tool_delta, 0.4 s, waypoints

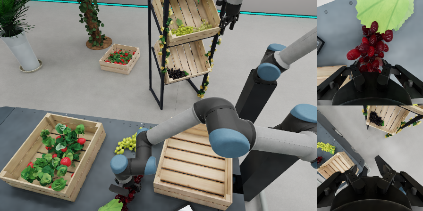R 388 539 1057, 0 100 -1, 75 1 66, 85. L -148 1067 362, 7 100 -3, -94 8 33, 66. Camera 1123, 0 74 67, 100 0 0

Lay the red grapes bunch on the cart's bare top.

R500500500 L506499510501499500462
